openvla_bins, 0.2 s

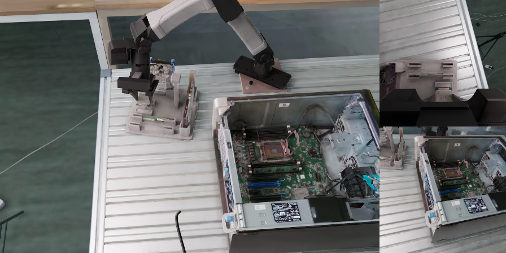R -148 -93 1385, -5 86 51, -99 -11 9, 41. Camera 1119, 0 -59 -80

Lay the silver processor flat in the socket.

131 127 111 128 119 123 104
